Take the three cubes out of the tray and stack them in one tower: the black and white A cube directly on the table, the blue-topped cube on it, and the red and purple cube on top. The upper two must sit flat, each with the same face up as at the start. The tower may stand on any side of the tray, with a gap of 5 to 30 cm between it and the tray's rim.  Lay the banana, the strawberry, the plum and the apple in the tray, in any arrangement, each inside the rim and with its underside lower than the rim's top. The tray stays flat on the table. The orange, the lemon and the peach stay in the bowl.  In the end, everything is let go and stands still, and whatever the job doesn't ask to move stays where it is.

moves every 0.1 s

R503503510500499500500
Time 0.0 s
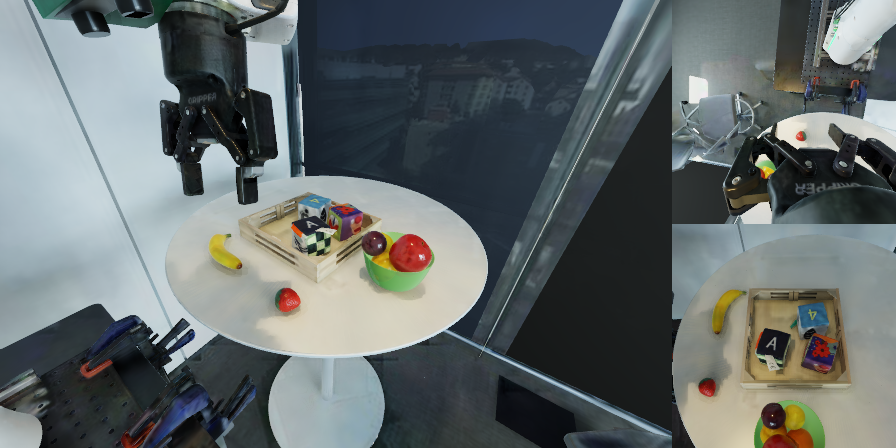C530 R468533313500597474414513549088e378443256

R506507520501498500500
R511513538502490500500
R516517553504484500500
R519521565506475502500
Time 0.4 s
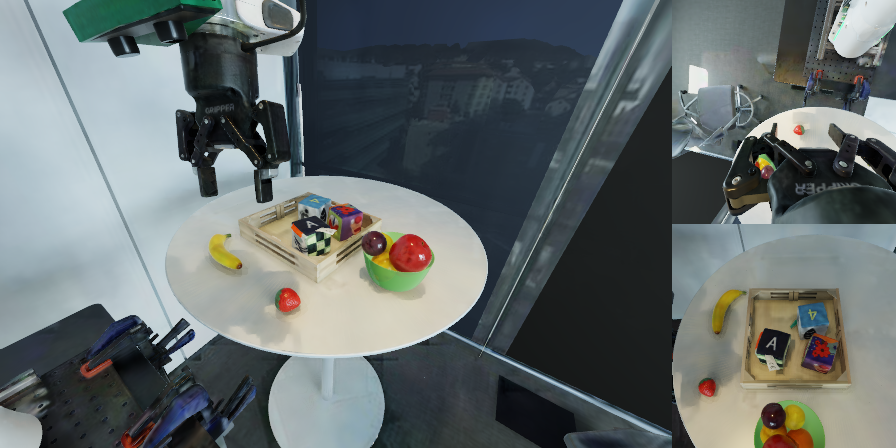C530 R471537322503597476409513541088e382442259

R521522571507470503500
R523523573507467504500
R524523573507465505500
R525524573507465506500
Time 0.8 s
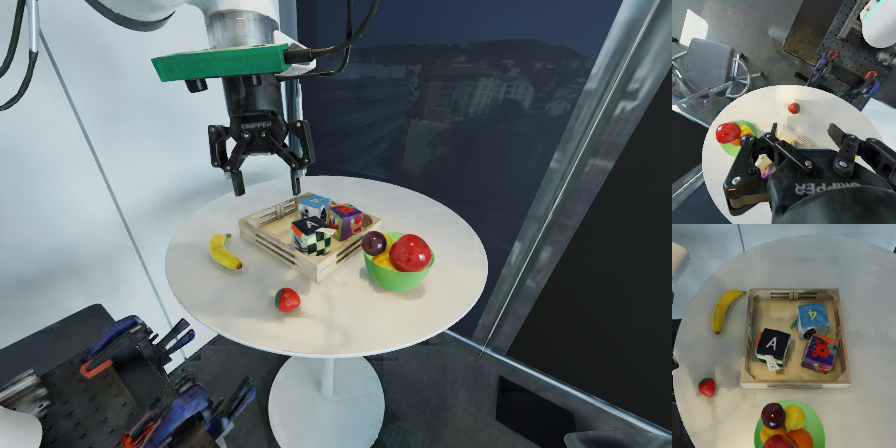C530 R476544342508599485401509510088e392440269

R526524573507464506500
R526526574507464506500
R526527574507464507500
R526529573506464507500
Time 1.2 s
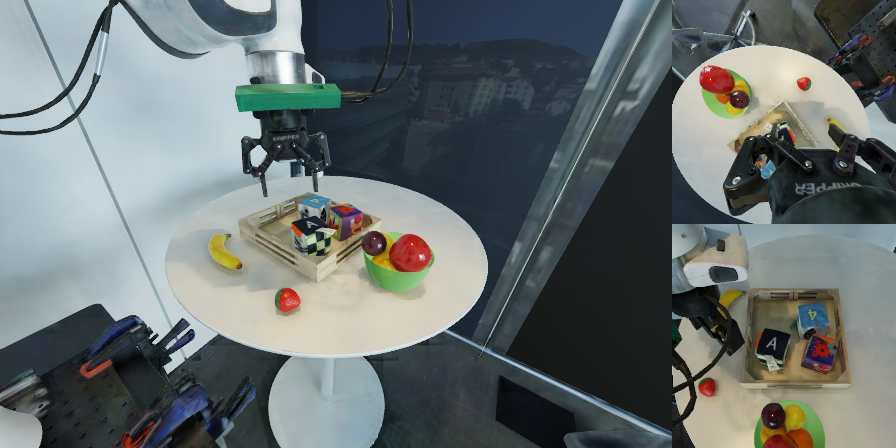C530 R482551361505600494403504474088e402440283

R527531572505464507500
R526534567504470506500
R525537562503476505500
R520536548502485503500
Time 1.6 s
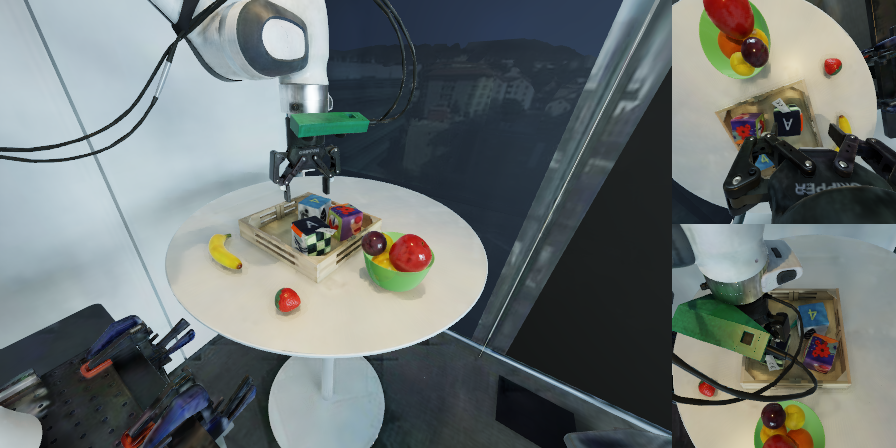C530 R487561378500600498414499448088e412445299

R515533536502491501500
R509521524502495501500
R505509516502497500500
R503500511
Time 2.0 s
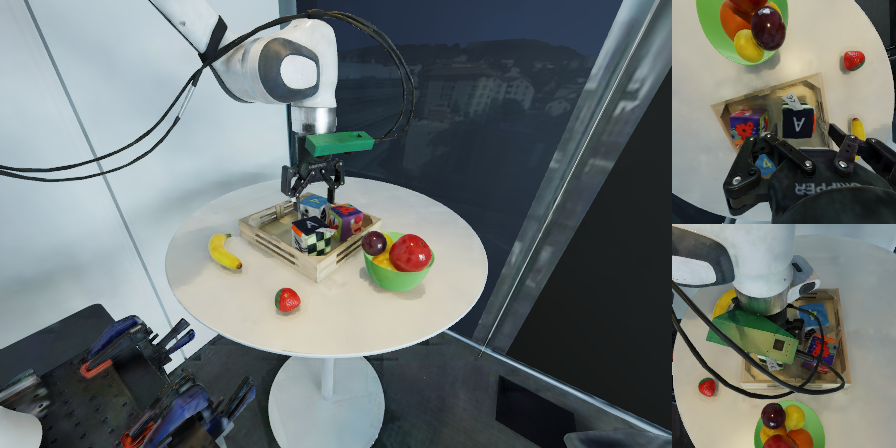C530 R490569384500600497417498444088e416449307

R502496509503499500500
R501496507
R500497506
R500498505
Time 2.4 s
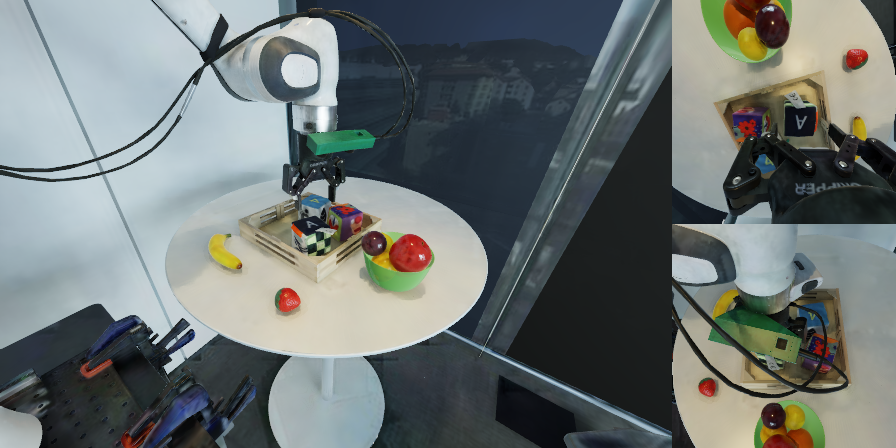C530 R491568385500600499417499444088e416449307

R500499503
hold
hold
hold
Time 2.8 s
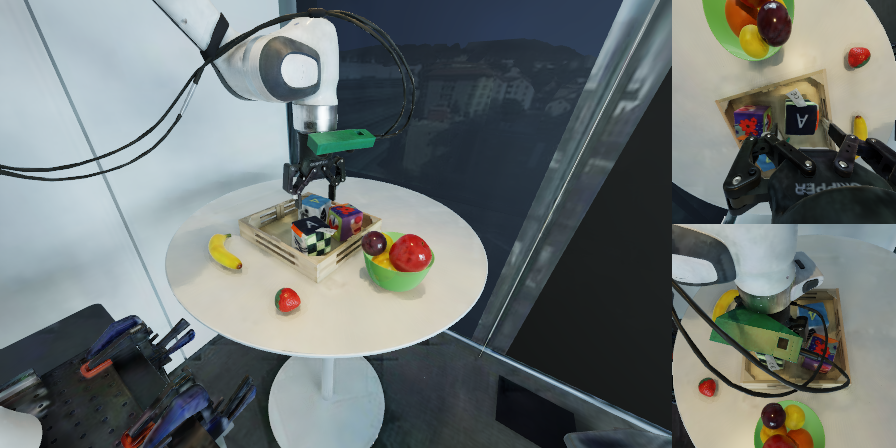C530 R491568386500600500418500443088e416449307

hold
R496514504
R493527507501501499500
R491544509
R490557508
R493556504
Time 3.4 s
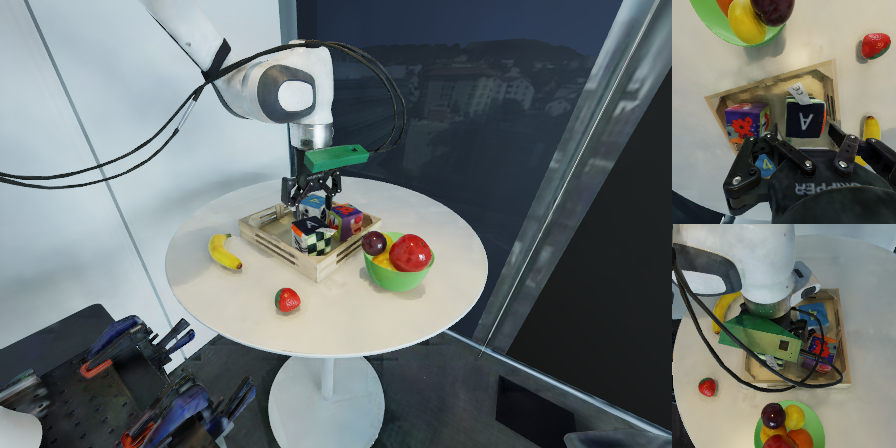C530 R489578389500600501418501443088e418452312

R496549502
R499537500
R499527499
R498512497500502501460
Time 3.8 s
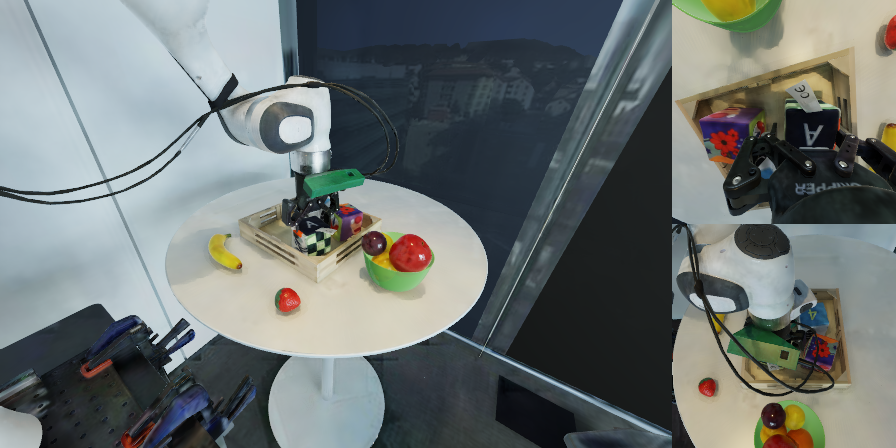C530 R488590389501600501418501443087e421456317

R496501495499502501460
R496497496499502501460
R497496496499501501460
R494486494498501502460
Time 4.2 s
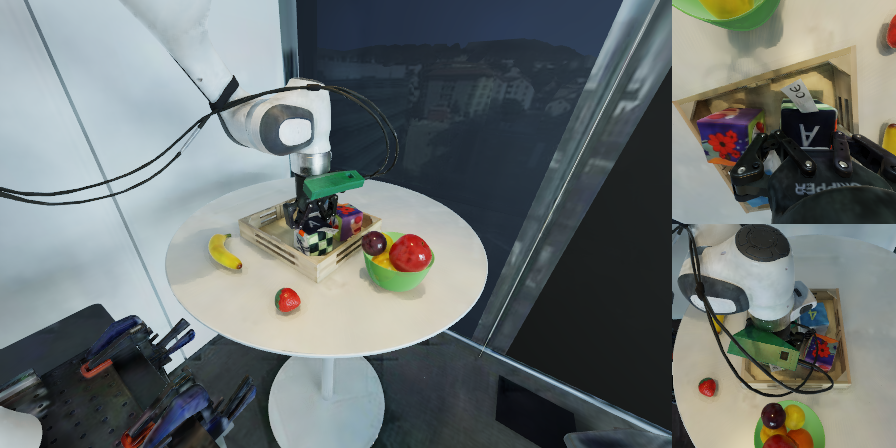C530 R488590389501600501417501444066e421456317

R492476492497501502460
R487455498497501502460
R484438503498501502460
R472430519
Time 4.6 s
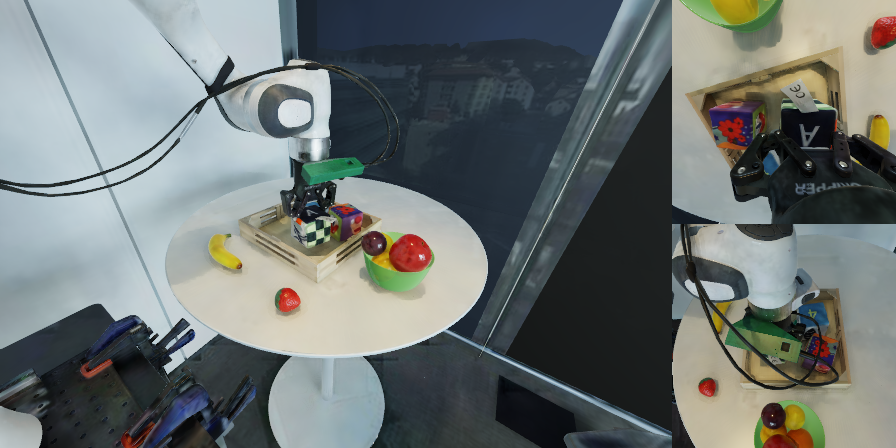C530 R486580391498600501418499443066e419453314

R461429530498502499490
R449446543497502498490
R442463551497502498490
R440485555496502498490
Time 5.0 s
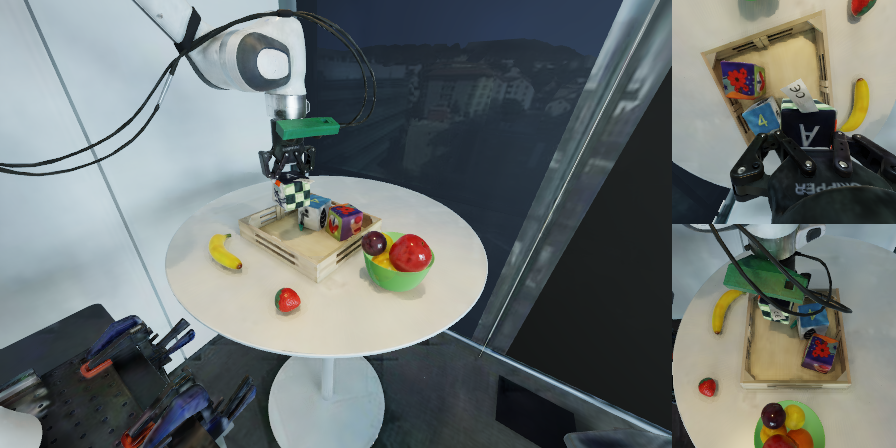C530 R473564404498600504418500443066e413450311

R442499555496503498490
R446511556495503498490
R449518557495503498490
R450523559495503498490
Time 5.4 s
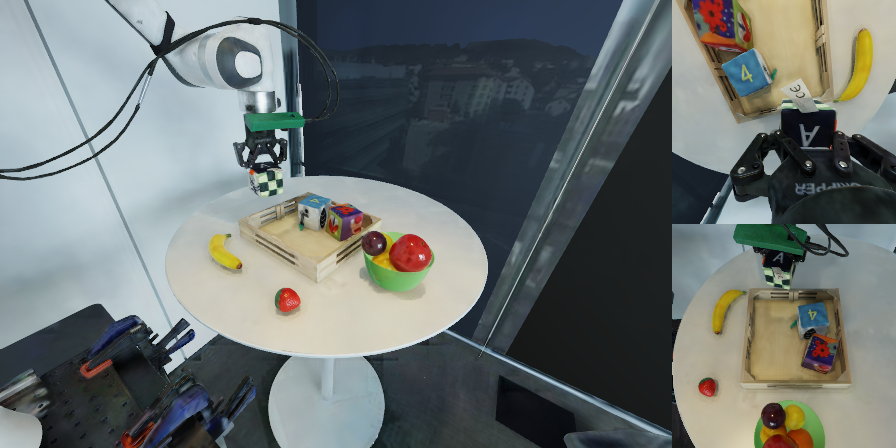C530 R450564425497600504418500443066e409453319

R451525560495503497490
R452529561495503497490
R453531561495503497490
R459535555496503497490
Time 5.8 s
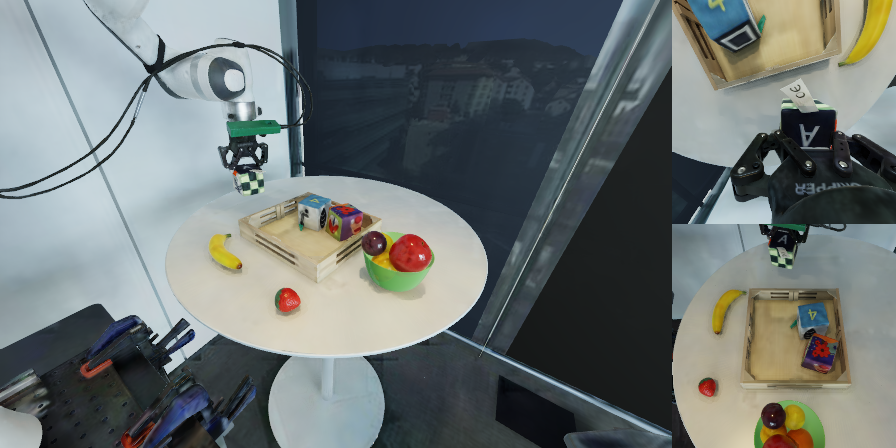C530 R432572443497600503418499443066e407462331

R467539549496503497490
R481538535496503496490
R493536524496503496490
R503524512496503496490
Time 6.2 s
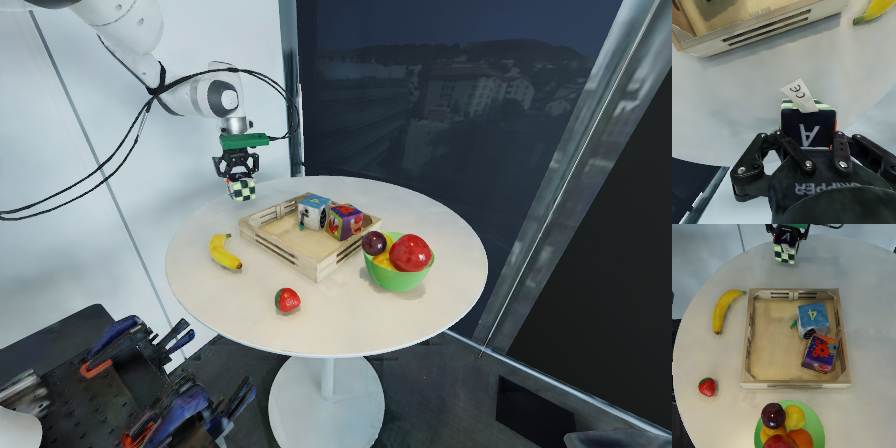C530 R422583453497600502418499443066e405473341

R508512506497503497490
R509503502497502497490
R509499499498502497490
R508498497497502497490
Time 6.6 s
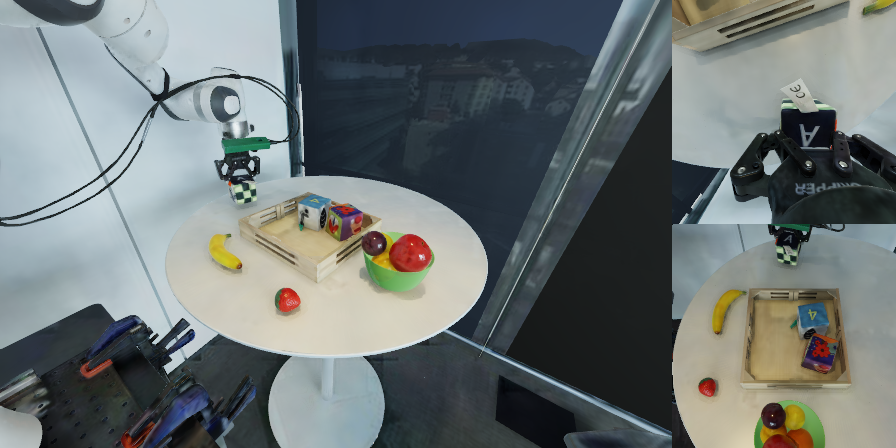C530 R422585455497600502418499443066e405476343

R508500496497502497490
R507500496497502497490
R505501498
R502502499
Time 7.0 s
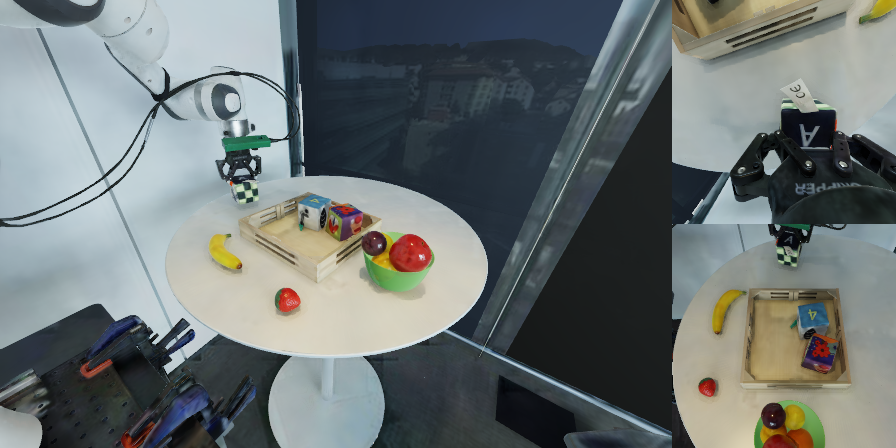C530 R424585454500600500417500444066e405476343

hold
hold
hold
hold
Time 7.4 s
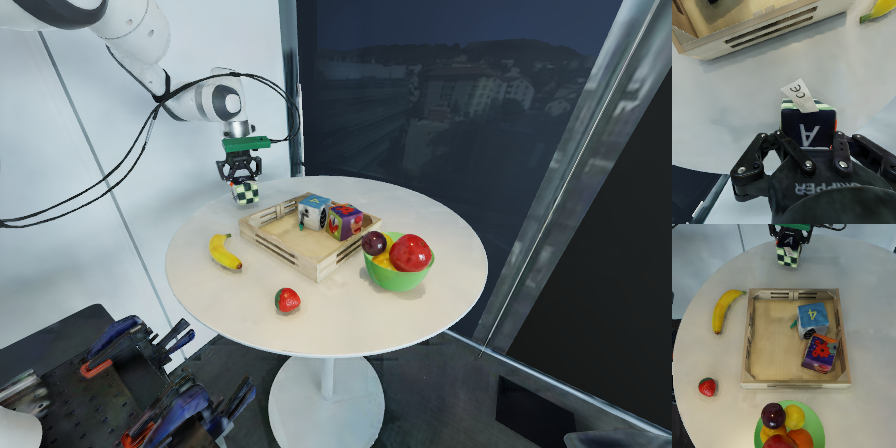C530 R424585454500600499417500445066e405477344

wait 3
R501507501
R502516502501499500490
R502521504
R502524506503499500490
R501516505503499500523
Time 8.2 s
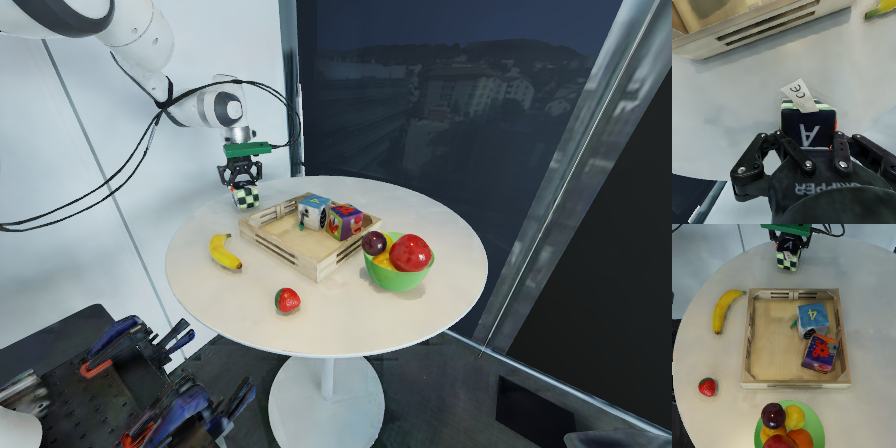C530 R424590454500600499417499445066e406478345

R500508502501499500523
R500501501501499500523
R500499501501499500516
R501489498500499500507
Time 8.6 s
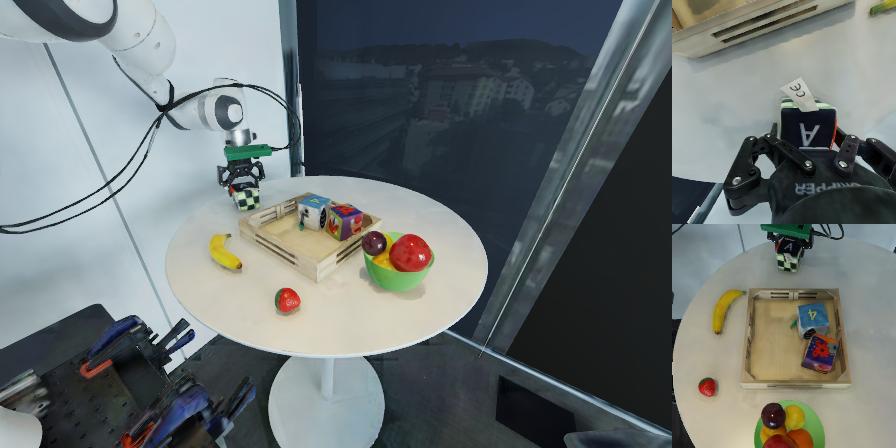C530 R424591454500600499417499445089e406479345

R502478495
R512460489499498500500
R520444484
R539439475500492501500
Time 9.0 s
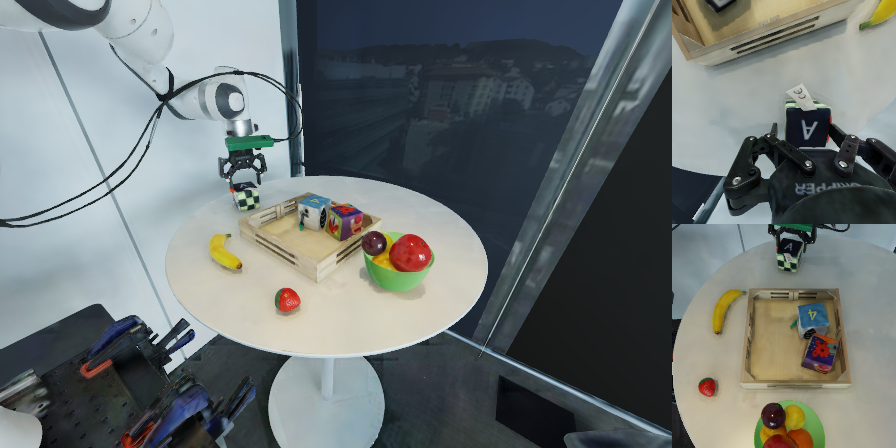C530 R428582453500600498417499445089e407476343

R554440468501487501500
R567453460501482501500
R573467454501480501500
R573481450500478501500
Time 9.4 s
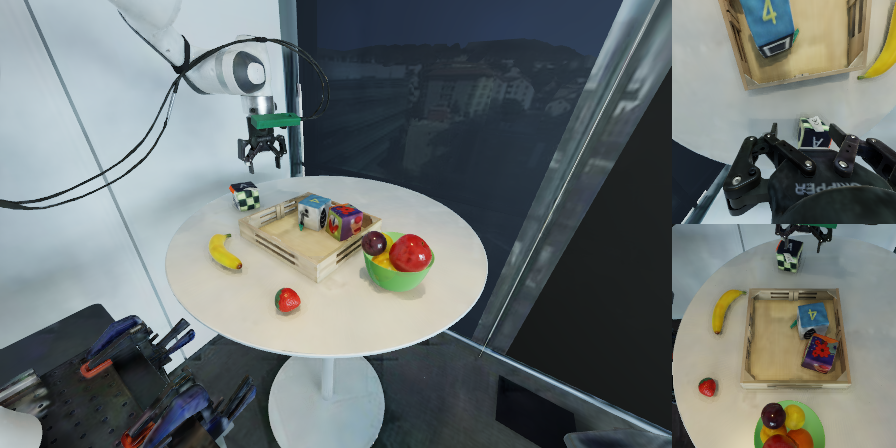C530 R450567445500600500425500434089e414468335

R572490449500477501500
R570496450500477501500
R569499451500477501500
R561504456500480501500
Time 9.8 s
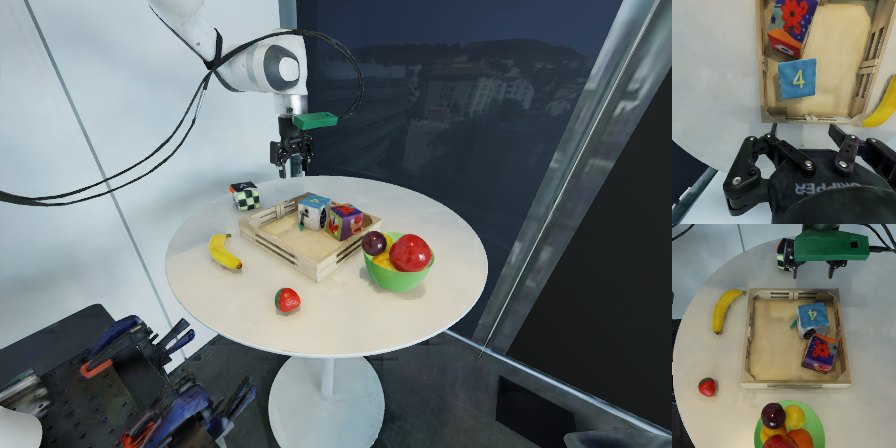C530 R475566431500600499439499421089e422466329

R555509461501483501500
R536515471501488500500
R522521481501491500500
R507519493502494500500
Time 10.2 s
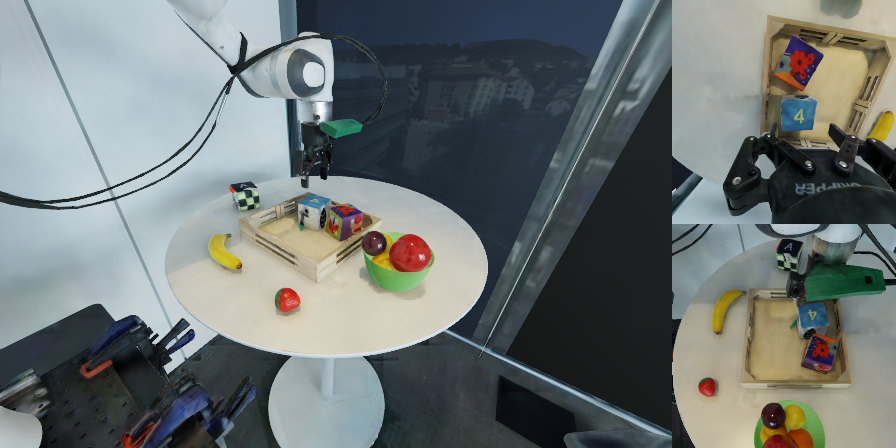C530 R488569422499600498447498415089e427466326

R500514500502495500500
R497508502502496499500
R498504502503496499500
R500502502503497499500
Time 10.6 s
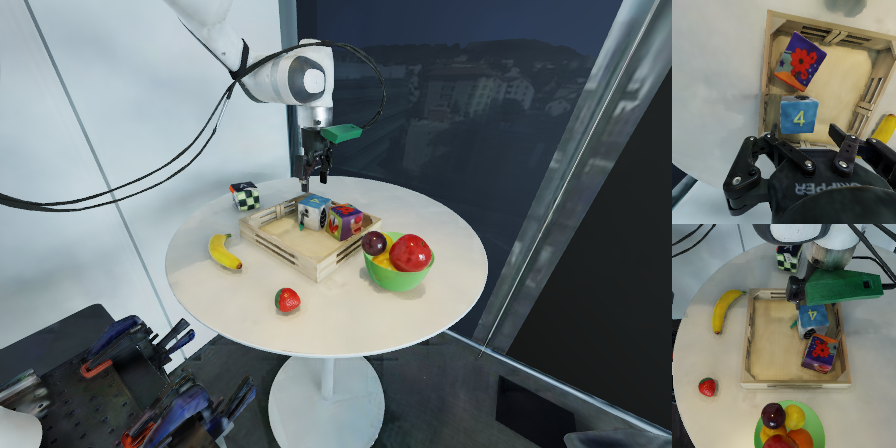C530 R488571422499600498448497415089e428467327

R500502501503497499500
R499502499
R498501498
R498499497
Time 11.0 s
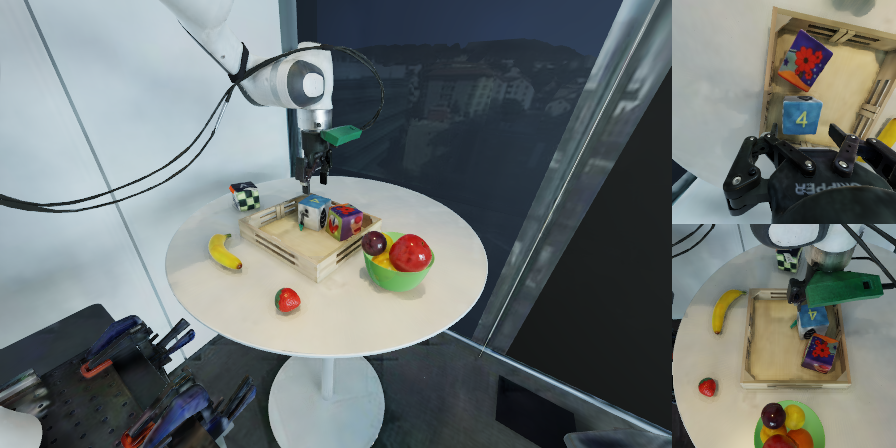C530 R488573423500600499450499413089e428467327

R498497497
R499496498
R499497498
hold
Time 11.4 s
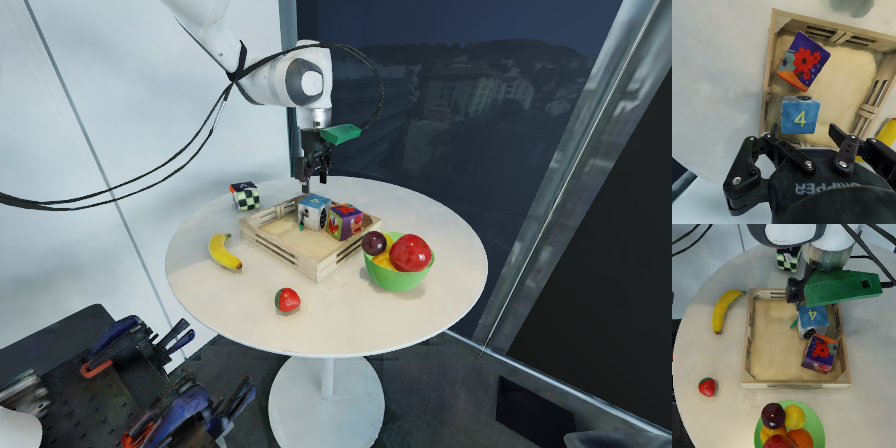C530 R488572422500600500451500413089e427466326

hold
hold
R500501502
R500501502
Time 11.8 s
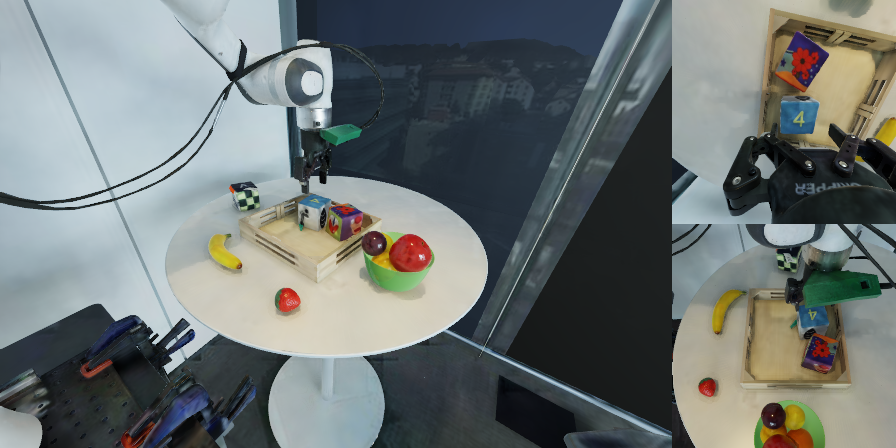C530 R488572421500600500450500413089e427465326

R500501502
R500501502
R501512503
R502523504501501499500
R502535505
R502543505501502499500
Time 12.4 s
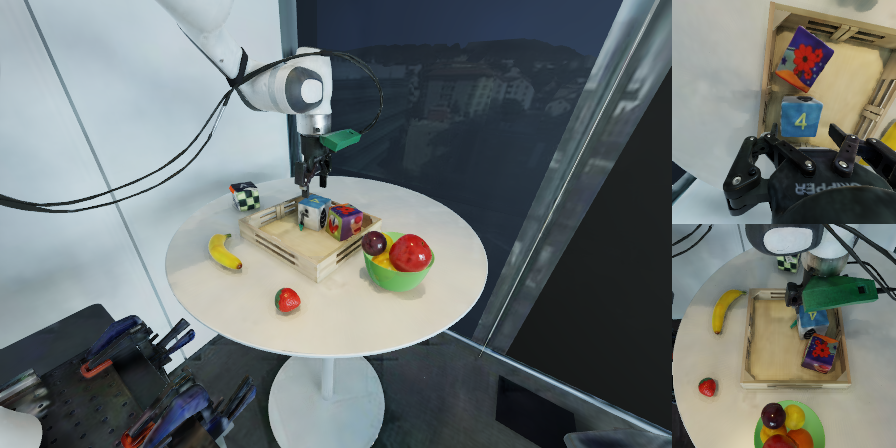C530 R488577422500600501450501413089e428467327

R502542504
R502538503
R502529503
R501523503
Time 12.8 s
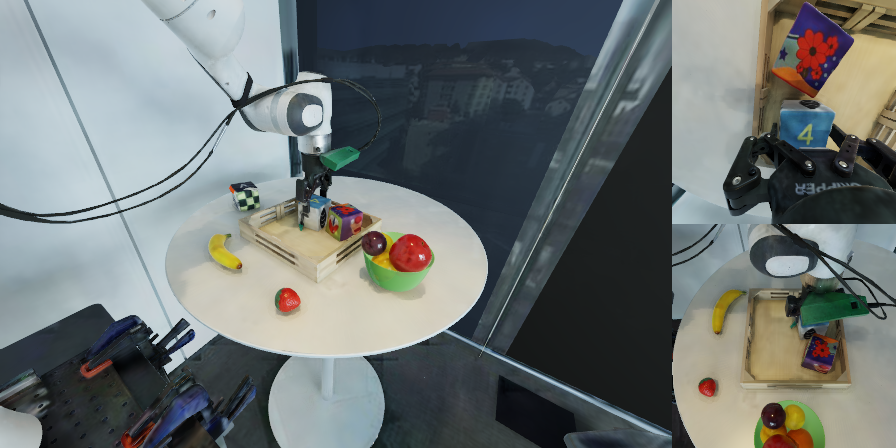C530 R488587422500600502450501413089e430470329

R500512501499502500460
R498505499498502501460
R499501500498502500460
R499500500498502500460
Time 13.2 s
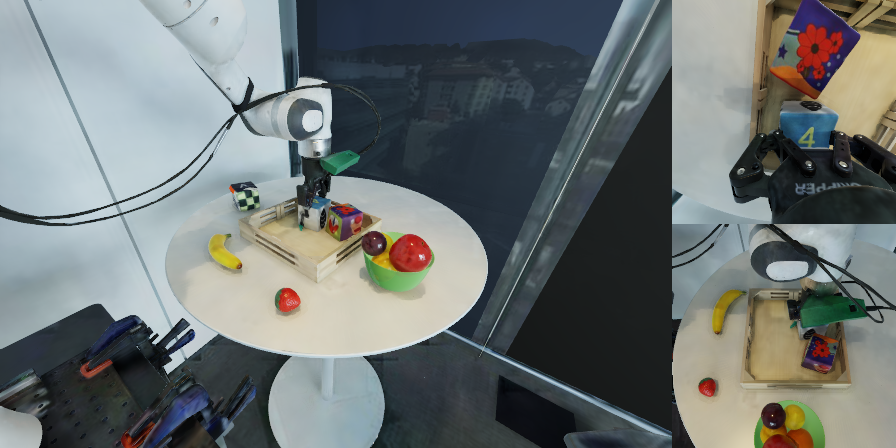C530 R488589422500600501450501413069e430471330

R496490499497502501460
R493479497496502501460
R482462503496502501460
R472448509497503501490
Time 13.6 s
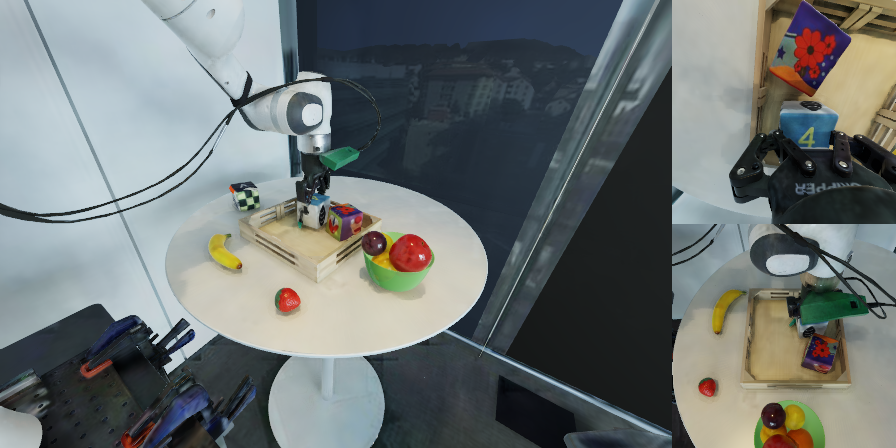C530 R486585422499600500450500413069e428469329

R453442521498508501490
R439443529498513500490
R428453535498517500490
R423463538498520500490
